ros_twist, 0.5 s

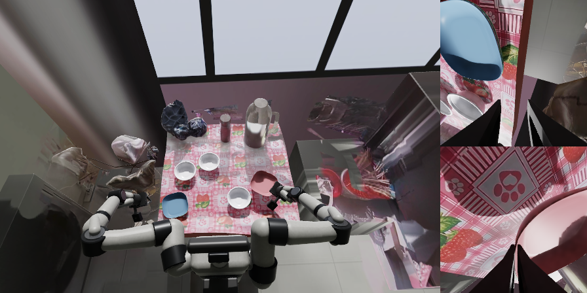R 390 -306 89, 40 18 -90, 51 77 38, 3. L 334 399 122, 25 -34 -90, -6 93 -37, 27. Camera -146 -22 1347, 56 1 -83, -1 -100 -3

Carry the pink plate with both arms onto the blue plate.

right_twist: {linear: {x: 0.082, y: 0.022, z: -0.002}, angular: {x: 0.00, y: 0.01, z: 0.53}}
right_gripper: {position: 0.000}
left_twist: {linear: {x: 0.000, y: 0.000, z: 0.000}, angular: {x: 0.00, y: 0.00, z: 0.00}}
left_gripper: {position: 0.028}
